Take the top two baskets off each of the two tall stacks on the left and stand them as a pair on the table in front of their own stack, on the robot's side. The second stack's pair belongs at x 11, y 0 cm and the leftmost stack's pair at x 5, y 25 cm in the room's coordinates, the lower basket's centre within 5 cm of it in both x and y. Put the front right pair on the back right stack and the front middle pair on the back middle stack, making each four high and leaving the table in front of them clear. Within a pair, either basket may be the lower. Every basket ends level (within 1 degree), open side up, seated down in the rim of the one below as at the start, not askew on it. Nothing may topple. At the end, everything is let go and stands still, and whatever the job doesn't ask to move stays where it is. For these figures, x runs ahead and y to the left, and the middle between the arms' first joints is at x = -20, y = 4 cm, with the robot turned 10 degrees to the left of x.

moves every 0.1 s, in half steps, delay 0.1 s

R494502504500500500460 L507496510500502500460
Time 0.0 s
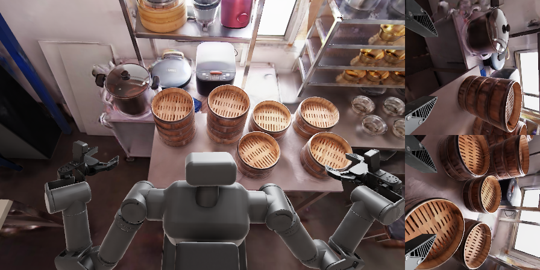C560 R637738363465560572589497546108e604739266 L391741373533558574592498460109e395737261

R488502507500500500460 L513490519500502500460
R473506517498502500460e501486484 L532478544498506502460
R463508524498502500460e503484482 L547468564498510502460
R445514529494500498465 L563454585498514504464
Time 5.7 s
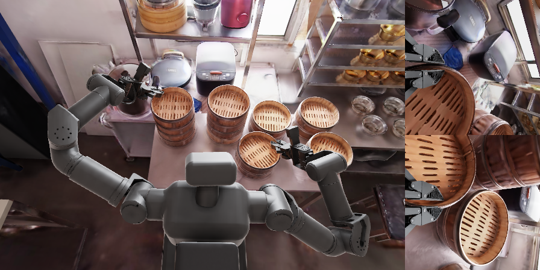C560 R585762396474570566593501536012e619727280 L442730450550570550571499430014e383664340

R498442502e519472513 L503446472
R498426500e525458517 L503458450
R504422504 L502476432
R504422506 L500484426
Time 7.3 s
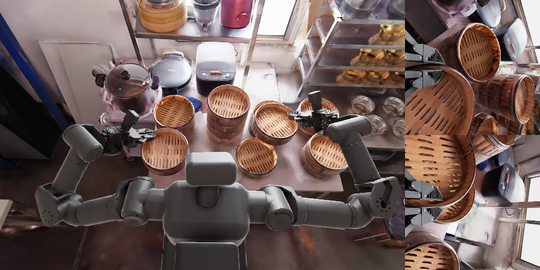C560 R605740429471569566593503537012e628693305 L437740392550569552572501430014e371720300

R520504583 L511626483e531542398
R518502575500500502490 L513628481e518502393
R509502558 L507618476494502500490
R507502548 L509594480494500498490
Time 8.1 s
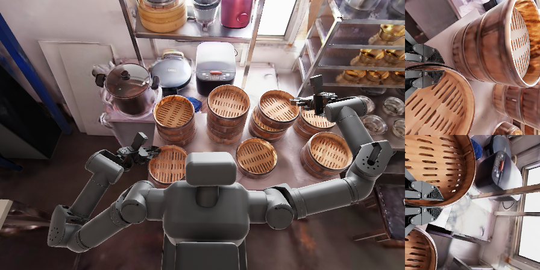C560 R611742447470570565593506536012e624680323 L438772388550570551572500430014e378729281

R492490504
R492488506
R492488506 L502496502
R492488506 L502496502
R492490504 L500496502
R492490504 L500496502
R494490504 L500496502
R494490504 L500496502
R494490504 L500496502
R496492504
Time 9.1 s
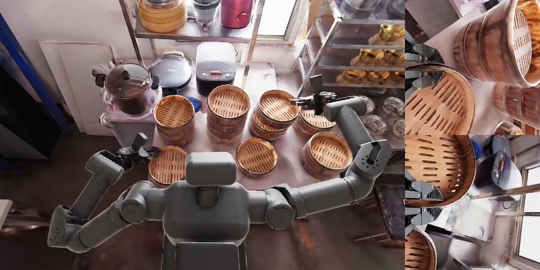C560 R610742447470570565593506536012e623679323 L438772388550570551572500430014e378729281

R498496502
hold
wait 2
R498512502498500502490 L500504500
R498526502498500504490 L500508500
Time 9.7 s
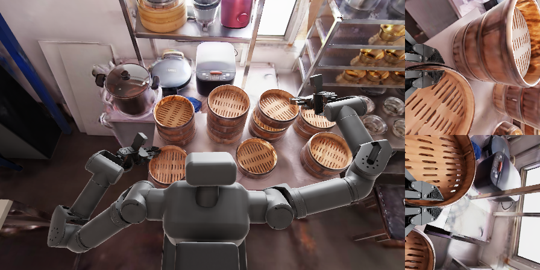C560 R610741448469569565593507537012e623680324 L438772389550569552572500430014e378729281

R500530500 L500518500
R500526496 L502524498
R496518494 L500524496
R492514494 L500520496
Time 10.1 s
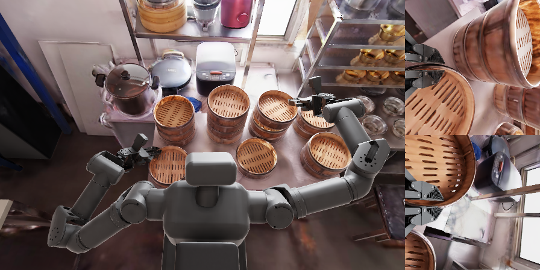C560 R609745448469569565593508537012e623680324 L438775389550569552572500430014e378729280

R492512492 L500516498
R492512492 L500514498
R494512494500500498490 L500514498
R494510494502500496490 L500514498
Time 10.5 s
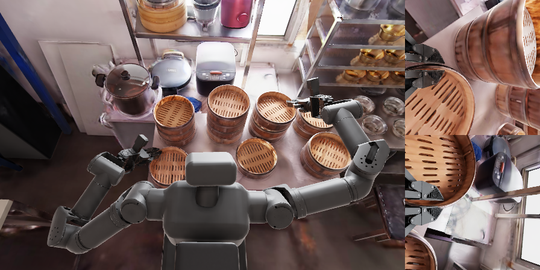C560 R607746447469569565593507537012e624681323 L438777389551569552572500430014e378728280

R496508496503500490490 L500512498
R496506496503500488490 L498510498
R496502496502500492490 L500506498
R500502496 L498506498
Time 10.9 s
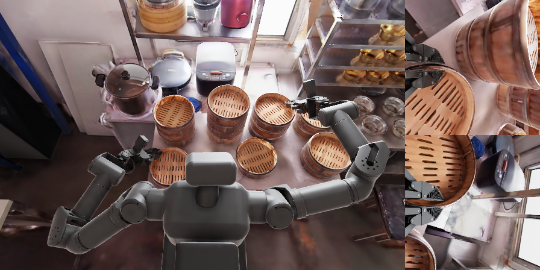C560 R606747447473570567593500537012e624682322 L438778389551569552572500430014e378728280

R502504498 L498506498
R502504498 L498506498
R502504498 L498506498
R502504498 L498506498
R502504498 L500506498
R502504498 L500506498
R502504498 L500504498
L498504496
L498504496
L498504496
L498504498
R500500500500500500525 L500504498498500498523
R500500500500500500525 L500504498498500498523
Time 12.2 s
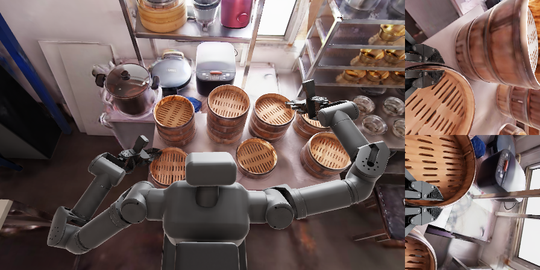C560 R606747447474570567593500537014e624682322 L438778389551569552572500430016e378728279

R500500500500500500521 L500504498498500500520
R502500500500500500508 L502500498500500500508
hold
hold
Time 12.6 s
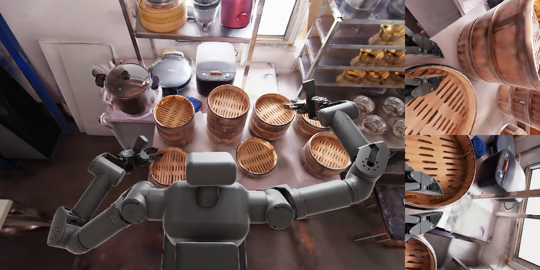C560 R606747447474570567593500537035e624681322 L438779388551569551572499430036e378728280

L500496502
L500496502
R500486500 L500486502
R500472500 L500474502
R498444498 L500444504
R496424494 L500420506
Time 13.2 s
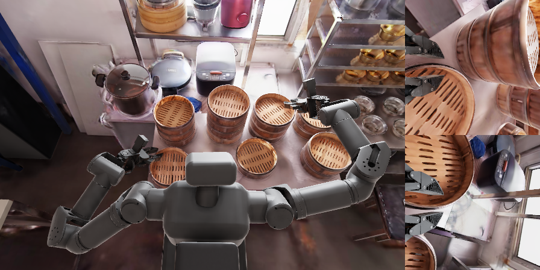C560 R607743446474570566593500536035e625681320 L438775388551570550572498430036e378728282

R483430473 L499392522
R471450449 L500376536
R462474430 L499372550506500504500
R458484424 L495376556506500504500e455418595
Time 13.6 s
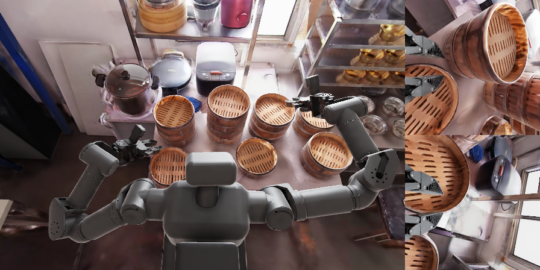C560 R603734437475570566593500536035e627684313 L439754392551570550572497430036e374724294

R449490401 L497388558506500502500e456384570
R442492383 L495400558
R440490389 L498434570
R447490401 L500462582
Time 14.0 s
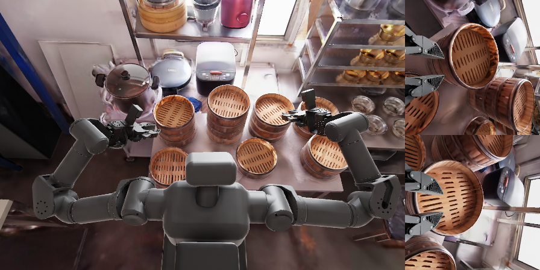C560 R593734415474570566593501536035e629698300 L440734404551568552572500430036e368704309

R455500410 L505490586
R460508416 L505500590
R473542441 L503508600
R484572465 L504510612
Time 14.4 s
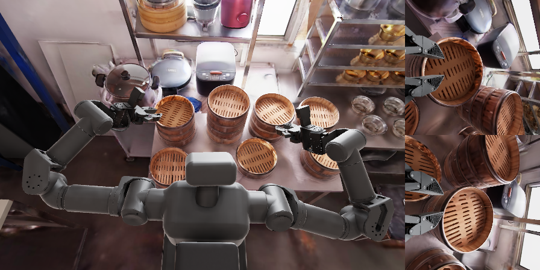C560 R586736399474569567593500536035e626711290 L441731423552568552571500430036e370682320

R489596481e479540445 L504512610
R489602487e479528447 L503512602
R491602484 L504506582
R489592487 L505502566
